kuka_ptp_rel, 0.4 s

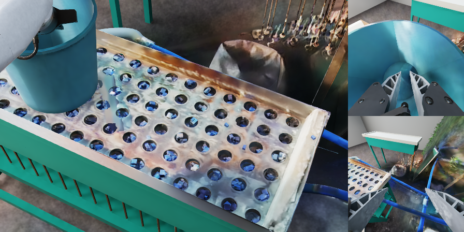R joints -62 -27 71 -104 73 53 -8, 554 -292 240, 78 22 -59, 29 -96 2, 82. L joints -12 -39 27 -44 -127 42 25, 619 554 202, 53 31 -79, 48 -88 -2, 19. Camera 3 2 865, 57 23 -79, 36 -93 -2

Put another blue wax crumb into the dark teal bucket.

L: PTP_REL {A1 -7.74, A2 3.76, A3 -1.49, A4 -15.39, A5 -0.15, A6 0.16, A7 7.46}
L: GRIP(20.8)
